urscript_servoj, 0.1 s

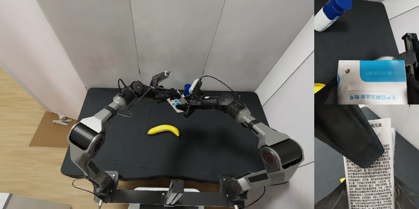R joints 22 88 -63 61 39 -78, 335 -46 255, 35 76 -55, 89 -46 -7, 41. L joints -29 97 -80 -49 43 7, 352 -11 282, 28 -75 -59, -28 -66 70, 62. Camera -139 47 940, 56 2 -83, 3 -100 -1
servoj([0.3786, 1.5278, -1.0911, 1.0609, 0.6849, -1.3676]) # right
rq_move(151) # right
servoj([-0.5051, 1.6856, -1.3984, -0.8538, 0.7557, 0.1294]) # left
rq_move(97) # left

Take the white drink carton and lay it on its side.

servoj([0.3799, 1.5246, -1.0882, 1.0617, 0.6835, -1.3673]) # right
rq_move(159) # right
servoj([-0.5052, 1.6865, -1.3974, -0.8538, 0.7551, 0.1295]) # left
rq_move(19) # left
